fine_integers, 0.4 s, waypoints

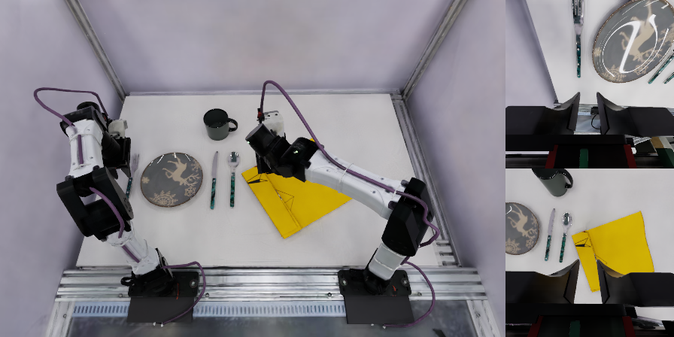R 308 -7 191, 69 14 -71, 19 -98 0, 37. L 301 443 142, 15 1 -99, 8 -100 1, 36. Camera -169 26 956, 51 2 -86, 0 -100 -2
30834,-693,19098,-28242,-2692,-11612,3704,30111,44276,14211,31290,1322,2337,3616

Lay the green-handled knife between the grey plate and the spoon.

30630,-2492,19298,-28269,-2824,-11597,3734,30087,44252,14163,31315,1223,2318,3670
